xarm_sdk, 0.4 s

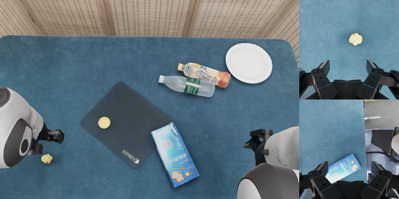R 323 -248 293, -3 1 -100, -100 -1 3, 85. L 339 368 84, -12 2 -99, -15 99 3, 72. Camera 250 8 867, 35 3 -94, 13 -99 2
right.set_servo_cartesian([323.1, -247.6, 293.3, 178.0, 0.8, -89.3])
right.set_gripper_position(849)
left.set_servo_cartesian([338.6, 367.5, 84.1, 178.0, -6.6, -171.4])
left.set_gripper_position(723)

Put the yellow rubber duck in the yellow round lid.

left.set_servo_cartesian([289.4, 383.2, 78.4, 180.2, -2.7, -172.0])
left.set_gripper_position(724)
